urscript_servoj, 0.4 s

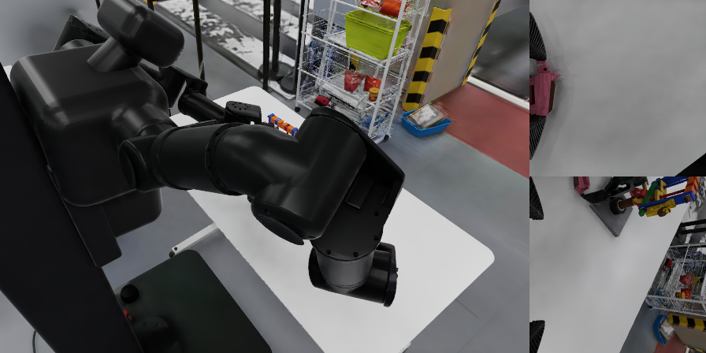R joints 4 -122 54 -125 -74 -35 10, 354 -327 216, 60 56 -58, 68 -73 0, 94. L joints -53 19 -85 -98 -26 41 -77, 352 -38 12, -8 -12 -99, -81 58 0, 54. Camera -163 -689 924, 45 57 -69, 79 -61 1
servoj([0.0640, -2.1329, 0.9447, -2.1750, -1.2876, -0.6091, 0.1804]) # right
rq_move(0) # right
servoj([-0.9310, 0.3303, -1.4834, -1.7082, -0.4471, 0.7225, -1.3497]) # left
rq_move(109) # left

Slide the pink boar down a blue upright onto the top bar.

servoj([-0.9282, 0.3291, -1.4851, -1.7142, -0.4511, 0.7304, -1.3509]) # left
rq_move(222) # left
